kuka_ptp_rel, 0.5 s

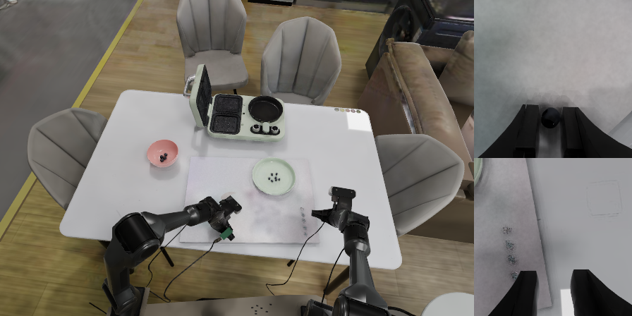R joints -14 74 -46 7 37 -11, 303 -340 145, 47 -5 -88, -11 -99 0, 23. L joints -47 108 -63 -1 38 2, 268 32 30, 14 -12 -98, -70 -71 -1, 13. Camera -99 -29 1029, 56 3 -83, 9 -100 3

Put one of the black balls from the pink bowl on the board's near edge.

R: GRIP(21.8)
L: PTP_REL {A1 0.03, A2 0.08, A3 0.06, A4 -0.02, A5 -0.11, A6 0.04}
L: GRIP(10.4)
